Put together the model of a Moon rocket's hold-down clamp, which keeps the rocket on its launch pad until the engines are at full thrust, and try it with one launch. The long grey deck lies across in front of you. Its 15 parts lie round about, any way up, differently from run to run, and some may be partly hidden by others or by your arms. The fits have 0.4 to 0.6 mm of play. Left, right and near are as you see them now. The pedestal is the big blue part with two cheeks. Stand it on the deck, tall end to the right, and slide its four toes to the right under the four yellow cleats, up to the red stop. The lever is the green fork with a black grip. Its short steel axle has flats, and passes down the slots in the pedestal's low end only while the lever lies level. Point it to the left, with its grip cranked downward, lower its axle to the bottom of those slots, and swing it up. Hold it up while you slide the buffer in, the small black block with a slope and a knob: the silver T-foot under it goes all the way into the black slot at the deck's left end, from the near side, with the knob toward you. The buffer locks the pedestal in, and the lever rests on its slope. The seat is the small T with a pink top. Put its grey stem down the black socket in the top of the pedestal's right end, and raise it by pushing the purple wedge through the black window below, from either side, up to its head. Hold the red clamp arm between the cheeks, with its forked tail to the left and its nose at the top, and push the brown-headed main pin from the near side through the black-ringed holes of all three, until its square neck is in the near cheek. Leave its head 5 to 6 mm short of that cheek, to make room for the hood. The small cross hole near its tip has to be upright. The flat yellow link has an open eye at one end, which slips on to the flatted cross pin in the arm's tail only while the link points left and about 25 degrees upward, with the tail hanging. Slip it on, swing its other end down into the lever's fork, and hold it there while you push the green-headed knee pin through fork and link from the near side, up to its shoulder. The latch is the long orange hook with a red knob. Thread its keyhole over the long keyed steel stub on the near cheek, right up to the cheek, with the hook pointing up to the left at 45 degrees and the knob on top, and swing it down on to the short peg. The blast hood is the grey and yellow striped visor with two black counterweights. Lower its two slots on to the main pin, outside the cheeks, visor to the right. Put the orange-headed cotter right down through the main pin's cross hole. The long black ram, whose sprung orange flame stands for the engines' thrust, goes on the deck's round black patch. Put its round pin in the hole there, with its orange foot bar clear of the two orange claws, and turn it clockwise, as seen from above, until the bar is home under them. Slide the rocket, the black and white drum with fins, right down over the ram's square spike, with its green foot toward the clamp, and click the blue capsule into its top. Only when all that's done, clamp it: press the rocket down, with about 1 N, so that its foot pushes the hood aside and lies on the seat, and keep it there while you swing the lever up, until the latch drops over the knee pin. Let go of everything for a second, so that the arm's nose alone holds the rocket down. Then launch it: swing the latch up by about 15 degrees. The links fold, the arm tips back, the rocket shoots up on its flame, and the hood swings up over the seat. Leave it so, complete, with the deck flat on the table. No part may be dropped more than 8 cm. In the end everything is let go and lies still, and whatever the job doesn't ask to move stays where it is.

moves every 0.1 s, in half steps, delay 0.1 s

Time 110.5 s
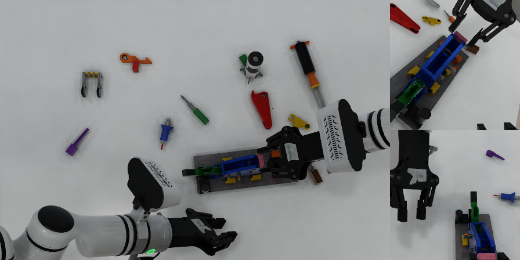C576 R532713290432573491485499599029e608634252 L514719261572569508556450433028e420622243

R512486502 L388500538511490518500
R526474504 L382500541511490520500
R530472505 L380500541511490520500
R524476504 L377500542511490520500
R512486500 L378500540511490520500
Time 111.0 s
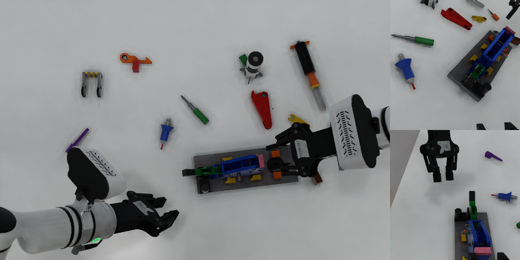C576 R535709291432573491485499599028e611632252 L488719270559578520568466435029e411611237

R506494501 L378498540513490520500
L378498540511488520500
L376500538511488520500
L378500540511490520500
L380500537511490520500
